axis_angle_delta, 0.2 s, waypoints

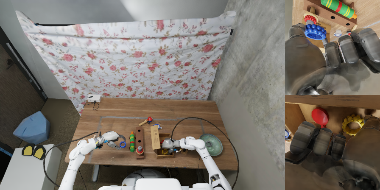R 418 -143 22, 5 -5 -100, -63 -77 1, 62, tips -66 -127 236, -62 -200 236, -29 -144 135, -8 -146 131, 11 -151 124. L 386 214 212, -15 -45 -88, 94 -34 2, 48, tips -72 138 224, -74 199 225, -32 151 125, -12 153 123, 9 160 116. Camera -103 62 1332, 67 0 -75, 0 -100 0

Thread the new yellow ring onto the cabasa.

right position: -0.2 0.0 -0.4; rotation: 0.52 0.75 0.41 0.4; gripper: 6.1; index: 0.0 0.0 0.0; middle: 0.0 0.0 0.0
left position: 0.0 0.0 0.0; rotation: -0.40 -0.78 -0.48 0.2; gripper: 0.1; thumb: 0.0 0.0 0.0; index: 0.0 0.0 0.0
